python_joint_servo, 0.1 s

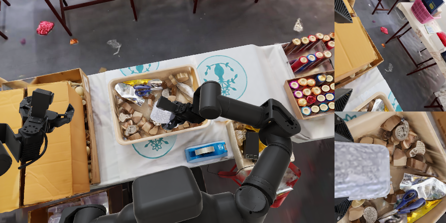R joints 119 -132 -118 -121 -94 74 -23, 392 -56 139, 23 39 -89, 87 -49 1, 90. L joints 38 94 73 -127 128 73 50, 443 347 406, 74 6 -67, -29 -87 -40, 107. Camera 142 -19 1119, 26 -4 -96, -16 -99 0
right.servo_j([2.069, -2.312, -2.060, -2.118, -1.632, 1.288, -0.402])
right.gripper.move(0.090)
left.servo_j([0.668, 1.647, 1.277, -2.220, 2.235, 1.269, 0.871])
left.gripper.move(0.107)

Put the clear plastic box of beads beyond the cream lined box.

right.servo_j([2.119, -2.214, -2.193, -1.895, -1.534, 1.272, -0.301])
right.gripper.move(0.048)
left.gripper.move(0.108)
